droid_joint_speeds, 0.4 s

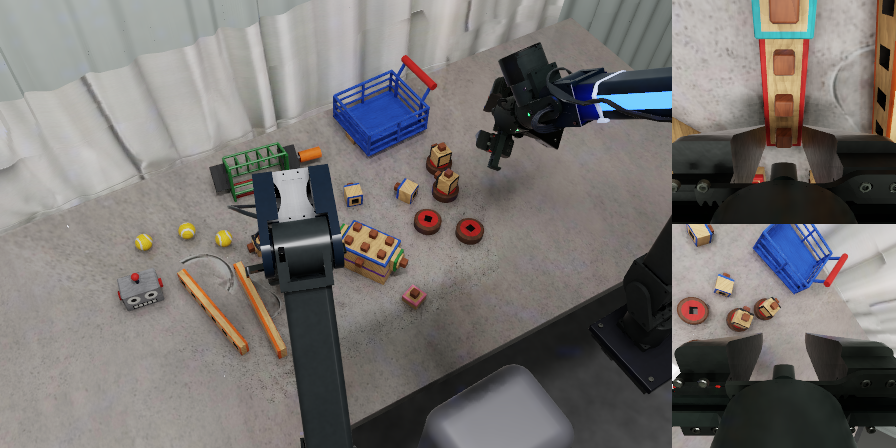R joints 0 90 51 -10 5 132, 406 -269 219, 63 -8 -77, 54 -66 51, 45. L joints -20 135 76 -13 -2 -4, 415 100 19, 25 -8 -97, 28 96 0, 31. Camera -169 354 1037, 51 -29 -81, -51 -86 -1

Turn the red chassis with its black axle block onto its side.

[0.00, 0.00, 0.00, 0.00, 0.00, 0.00, 0.46, 0.01, -0.12, 0.08, -0.22, -0.01, -0.02, 1.00]
